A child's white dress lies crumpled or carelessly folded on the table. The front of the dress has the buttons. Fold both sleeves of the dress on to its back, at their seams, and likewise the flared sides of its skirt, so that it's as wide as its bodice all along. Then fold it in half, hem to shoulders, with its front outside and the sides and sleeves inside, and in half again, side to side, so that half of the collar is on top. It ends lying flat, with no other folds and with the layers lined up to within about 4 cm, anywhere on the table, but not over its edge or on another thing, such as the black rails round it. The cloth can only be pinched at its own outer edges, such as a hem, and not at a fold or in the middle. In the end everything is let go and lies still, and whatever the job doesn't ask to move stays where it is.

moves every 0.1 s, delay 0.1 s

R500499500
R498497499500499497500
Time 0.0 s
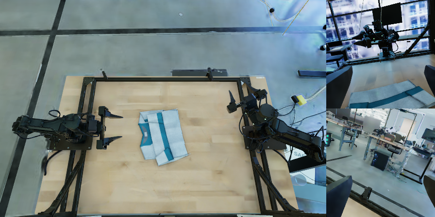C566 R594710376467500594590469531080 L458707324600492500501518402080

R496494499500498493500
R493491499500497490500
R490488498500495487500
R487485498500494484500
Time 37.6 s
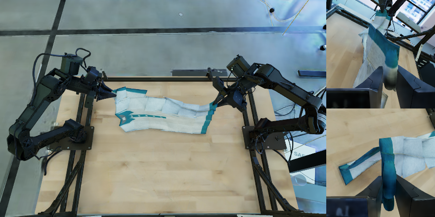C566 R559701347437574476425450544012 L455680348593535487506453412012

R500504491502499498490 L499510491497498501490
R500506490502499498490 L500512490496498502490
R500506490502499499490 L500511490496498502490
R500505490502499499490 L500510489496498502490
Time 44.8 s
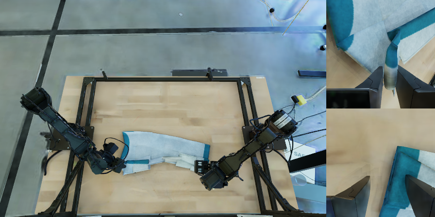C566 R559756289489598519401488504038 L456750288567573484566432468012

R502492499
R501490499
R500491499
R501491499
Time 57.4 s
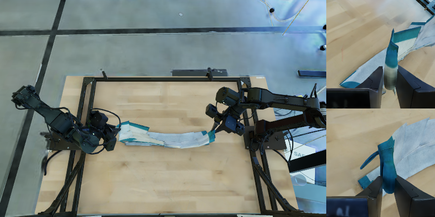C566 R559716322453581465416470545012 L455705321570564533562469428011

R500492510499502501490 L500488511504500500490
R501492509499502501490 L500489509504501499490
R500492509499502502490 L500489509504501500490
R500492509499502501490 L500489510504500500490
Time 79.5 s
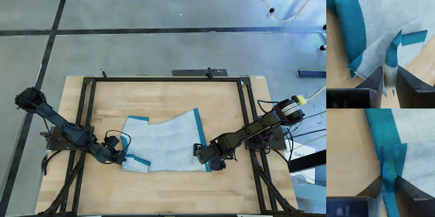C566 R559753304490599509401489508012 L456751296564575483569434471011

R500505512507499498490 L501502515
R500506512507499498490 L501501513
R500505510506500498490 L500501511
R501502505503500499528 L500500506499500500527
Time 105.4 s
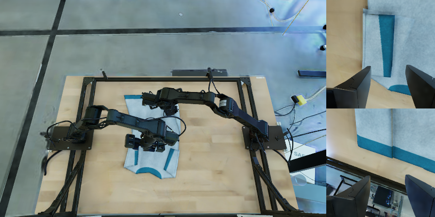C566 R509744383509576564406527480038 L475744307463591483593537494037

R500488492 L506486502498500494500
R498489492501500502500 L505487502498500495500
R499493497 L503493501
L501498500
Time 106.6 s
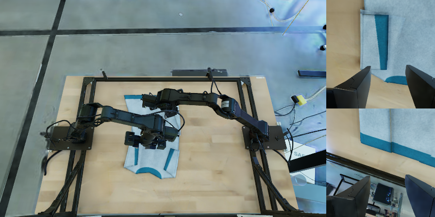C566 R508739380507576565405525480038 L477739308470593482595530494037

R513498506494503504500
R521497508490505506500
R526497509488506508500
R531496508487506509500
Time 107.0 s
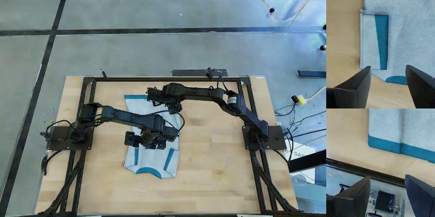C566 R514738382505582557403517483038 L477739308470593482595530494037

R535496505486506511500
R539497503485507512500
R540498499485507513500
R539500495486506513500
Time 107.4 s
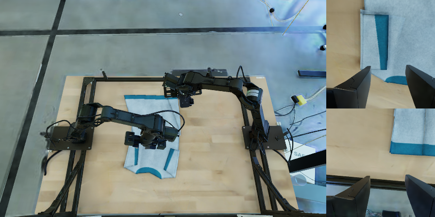C566 R529736385496592539400500492038 L477739308469593482595530494037

R537500492487505513500
R533501490488505513500
R529502488490504512500
R524503489492503510500
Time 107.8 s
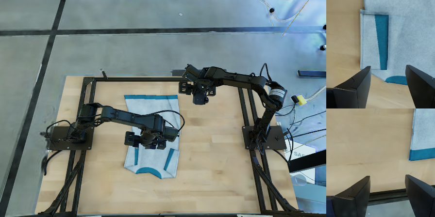C566 R543735382482595524402481502038 L477739308469593482595530494037

R517501492495502507500
R510501495497501504500
R504501497
hold
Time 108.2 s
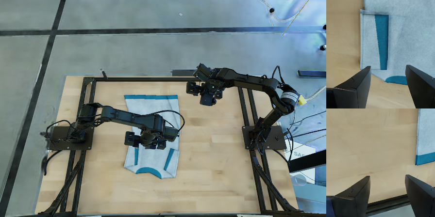C566 R549736379475595518404473506038 L477739308469593482595530494037

hold
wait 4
L501501507
L504503522501499497500
L506507545502497493500
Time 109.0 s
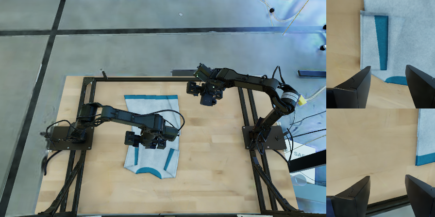C566 R549736379474595518404473506038 L477739309470593481595530494037

L504510565503495491500
L498512581505494490500
L488512590507494489500
L476512594509493490500
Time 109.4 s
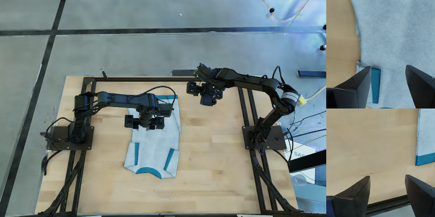C566 R549736379474595518404473506038 L476743336483597484598518502037

L466512591511493491500
L457511583512493494500
L453510571512494496500
L455508555510495498500
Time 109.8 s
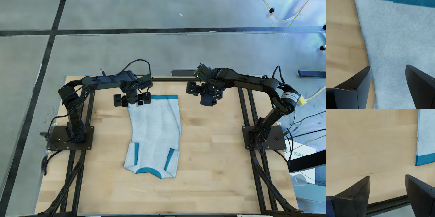C566 R549736379474595518404473506038 L461748370494600497599506513037

L462505538508496499500
L476503522505497500500
L490501509
L499500502
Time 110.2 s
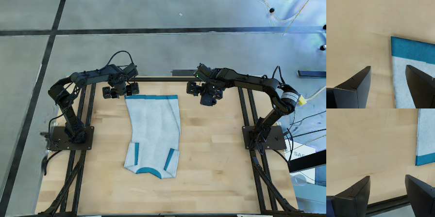C566 R549736379474595518404473506038 L448750383495600506598504518037

hold
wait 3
L504507501500497499500
L507513503500495499500
L507515502500495500500
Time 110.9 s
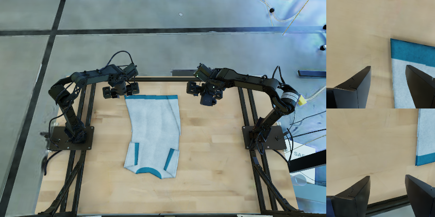C566 R549736379474595518404473506038 L449751384496600506598503520037

L504509501500497501500
L503507501
L502508502500498500500
L502508501
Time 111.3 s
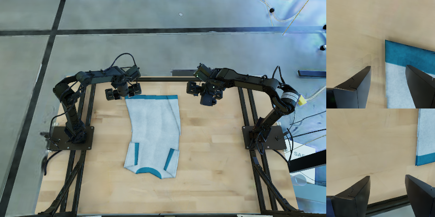C566 R549736379474595518404473506038 L451755384495600506597503524037

L500508500
L501506500
L501506500
L501505500500499500500
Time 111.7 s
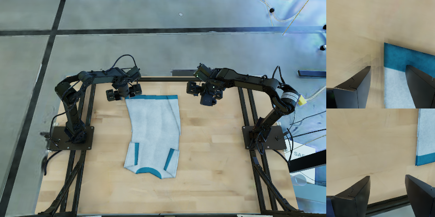C566 R549736379474595518404473506038 L451758385495600506597503525037

L501505500
L501504500
L500503500500499500462
L500501500499499500462
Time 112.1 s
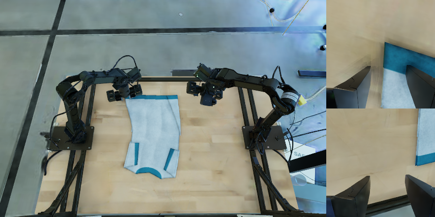C566 R549736379474595518404473506038 L451759385496600507596503526031

L499501499499500501475
L500501499500500500489
L499502500500500500489
L500501499499500500489
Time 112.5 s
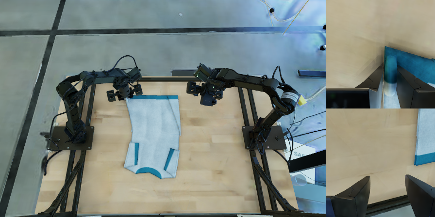C566 R549736379474595518404473506038 L451759385495600506596503527012

hold
hold
hold
hold
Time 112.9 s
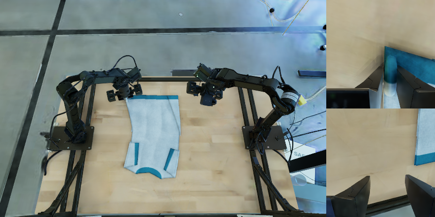C566 R549736379474595518404473506038 L451759385495600506596503527012

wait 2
L495497514501499502490
L490492527501498504490
L492494521501499503490
L499489508505501506490
L505484500509503511490
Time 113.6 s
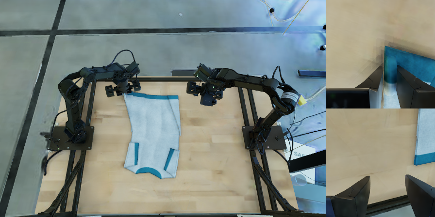C566 R550736379474595518404473506038 L448758391491599507596507528012

L510479502511504513490
L510480501509505514490
L515479501507507514490
L519478501507508514490
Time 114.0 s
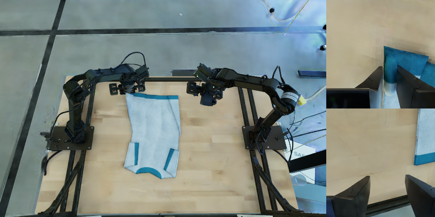C566 R550736379474595518404473506038 L452751392473594519595522522012

L523483501505509514490
L525489501503509515490
L528494501501510512490
L532497500500511509490
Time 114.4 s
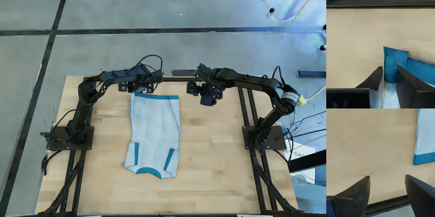C566 R550736379474595518404473506038 L462745392458586528591540511012

L531506500498510504490
L528513501496509502490
L516510501497505500490
L507502501499502500527
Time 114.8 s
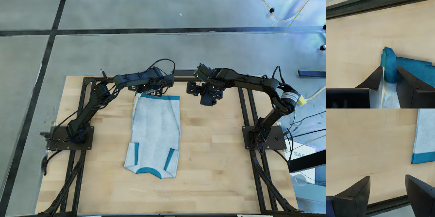C566 R550736379474595518404473506038 L473749392457585530589546498012

L501498500500501500527
L501499501501500499522
L500499500501500499505
L500498501
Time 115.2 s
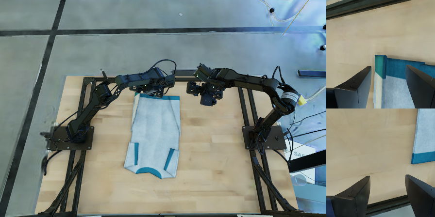C566 R549736379474595518404473506038 L474750392457585530589546496037

hold
hold
L508479494503500496500
L517459487507500491500
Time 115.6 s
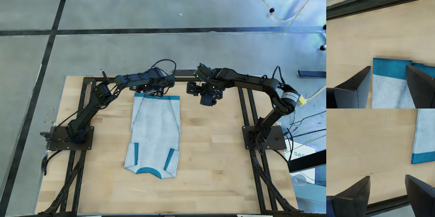C566 R549736379474595518404473506038 L474748392458585531589545497037

L513468490505500492500
L504490497502500497500
hold
hold
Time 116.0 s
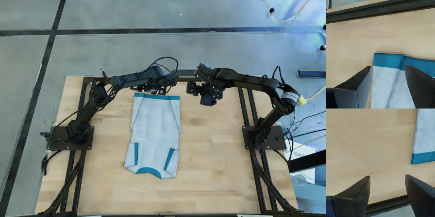C566 R549736379474595518404473506038 L478739389464586536592539500037

hold
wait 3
L499501500498502500500
L498502501496504500500
L498504500494506501500
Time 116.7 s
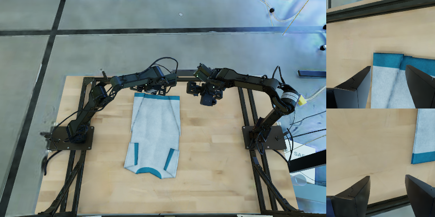C566 R549736379474595518404473506038 L478739389464587535592539498037

L497504501493507500500
L497504501492509500500
L497505502491511499500
L496506501490513499500
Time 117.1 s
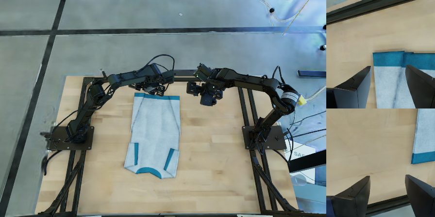C566 R549736379474595518404473506038 L476741390468590529591538484037

L495507501489514498500
L496507502489516497500
L496507502489517497500
L497505501490519496500
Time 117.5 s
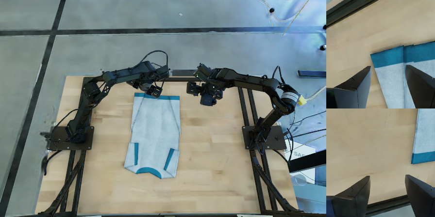C566 R549736379474595518404473506038 L474744390476595520587530461037

L496506501490520495500
L496505502491521494500
L496505502492521493500
L497505501493522492500
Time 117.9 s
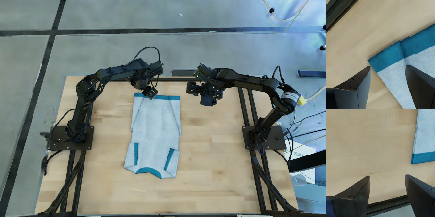C566 R549736379474595518404473506038 L472746391488599511574516435037

L497504502494522492500
L497502501496522491500
L497502501497522491500
L497501501498522491500
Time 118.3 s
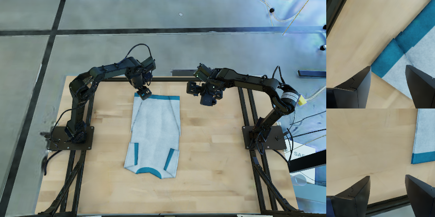C566 R549736379474595518404473506038 L471748391503600504553502415037

L497501501499521491500
L498500501500520491500
L498499501501518491500
L498499501502517492500
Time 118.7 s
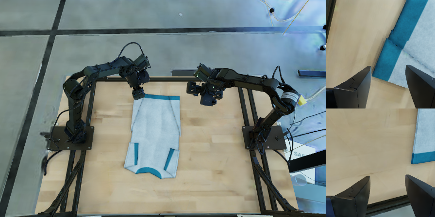C566 R549736379474595518404473506038 L469748392517599500527495404037

L497499501502515492500
L498499501502513493500
L498499500503511494500
L498499500503509495500
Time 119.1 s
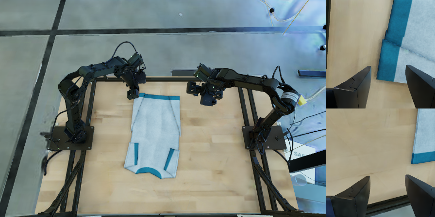C566 R549736379474595518404473506038 L468748392527596498507496400037

L499500500501507497500
L500499500501504498500
hold
hold
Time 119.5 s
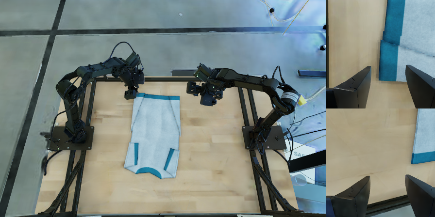C566 R549736379474595518404473506038 L468748392531595497498498400037

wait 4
R500500500499501500500
R497500501499503502500
R494501502497506504500
R491503502495510505500
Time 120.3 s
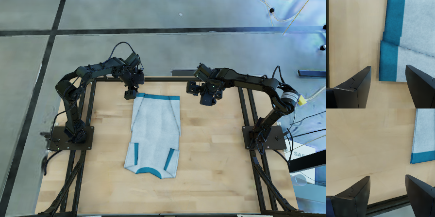C566 R549736379473595518405472509038 L468748392531595498498498400037

R489503503494514507500
R486503504493516508500
R484503505491518509500
R483503506490520510500
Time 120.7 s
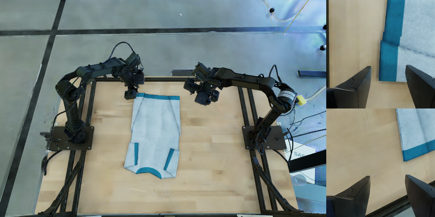C566 R544737380468593515411465530038 L468748392531595498498498400037

R482505505488521510500
R481505506487522511500
R481505506486523511500
R480504506485523511500
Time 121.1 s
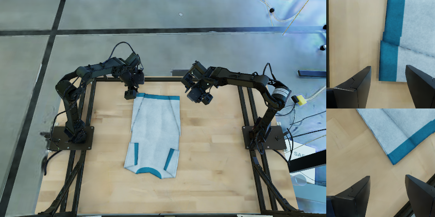C566 R537740382460591512430461560038 L468748392531595498498498400037

R480504506485523510500
R481504507484522510500
R482505506484521510500
R483504506484520509500
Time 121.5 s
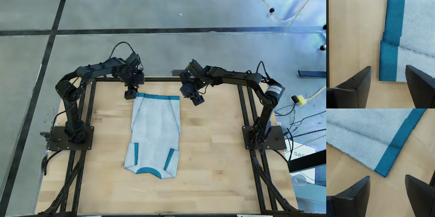C566 R530742385451587508459469586038 L468748392531595498498498400037

R483504506484519508500
R485503505485518508500
R487504505486516507500
R489503504487514506500
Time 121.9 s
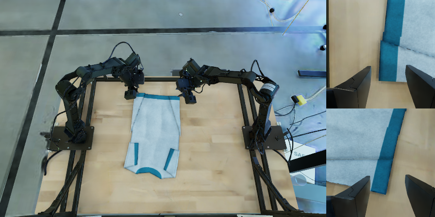C566 R523743387443582504487486598038 L468748392531595498498498400037

R490503503488511505500
R492502503491509504500
R494501502493507503500
R497501502496504502500
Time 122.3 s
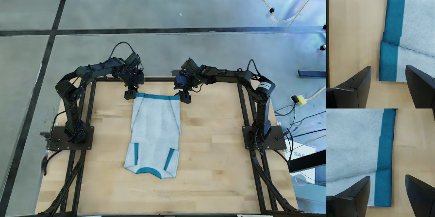C566 R520745388439579502503500600038 L468748392531595498498498400037

hold
hold
hold
hold
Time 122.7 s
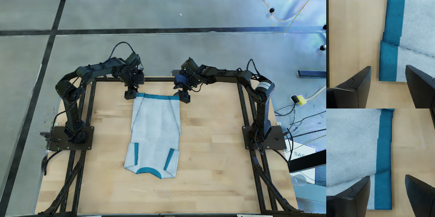C566 R519745389438578502505502600038 L468748392531595498498498400037

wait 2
R499503501 L502504501
R500507501 L502506502500501500500
R500508501 L502508502
R500506501 L502507502
R500506502 L502506501500501500500
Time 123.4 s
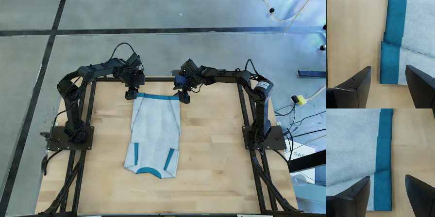C566 R519747389438578501505502600038 L469750393531595497498498400037

R500505501 L503505501
R500505501 L502504501499501500500
R501504501 L501504500
R500504500 L501504501
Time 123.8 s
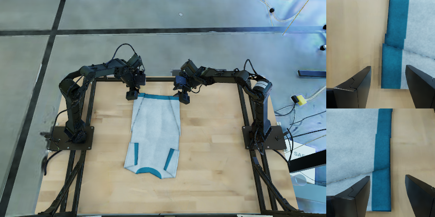C566 R519749389438578501505502600038 L469752393531595497497497400037

R500504501 L500505500
R500504501 L500505500
R501504500 L500504500500501500500
R500504500 L500504500
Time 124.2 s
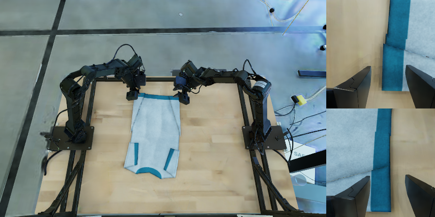C566 R519751389438578501505502600038 L470753393531595496496497400037

R500504500 L500504500
R500504500 L500504500
R500504500 L500505500
R501504500 L500505500
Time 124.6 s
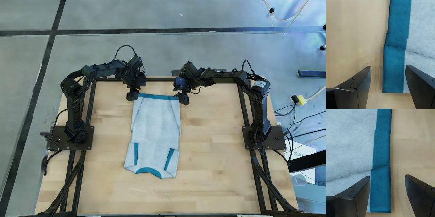C566 R519752389438578501505502600038 L470754394531595496496497400037

R501504500 L500505500
R500504500 L501503500
R500502500 L501503500
hold
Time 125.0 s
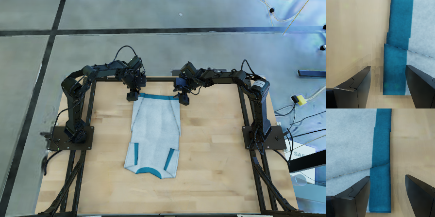C566 R519754389438578501505502600038 L470756394531595496496497400037

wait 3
R500502500 L500501500
R500504500 L500502500
R500505500 L499503500
R500505500 L499504500
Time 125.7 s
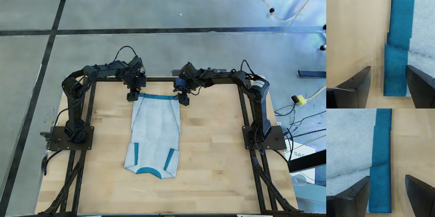C566 R519754389438578501505502600038 L470756394531595496496497400037

R500503500 L500503499
R500503501 L500503500
R500504501 L499503500
R500504501 L499503499
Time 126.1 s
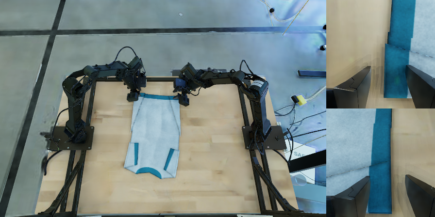C566 R519756389438578501505502600038 L470758394531595496496497400037

R500504500 L500502499
R500504500 L500502500
R500504499 L500503500
R500504499 L500503499
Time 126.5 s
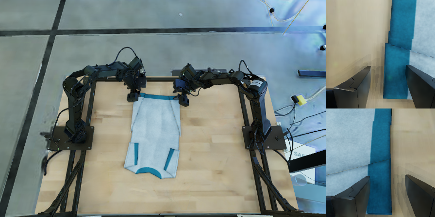C566 R519757390438578501505502600038 L470758394531595496496497400037

R500503500 L499503499
R501502500500500499462 L499503499500501501463
R500500501500500500462 L499502499500501500463
R500500501500500500475 L499502500500500500475
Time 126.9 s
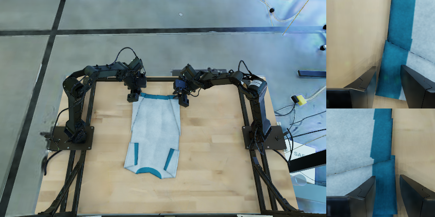C566 R519758390438578501505502600019 L470758394532595496495497400019

R500501499500500499489 L499502498500500501488
R500501499500500499489 L499502498500500501488
R500500500500500500489 L499502498499500501488
L499502499
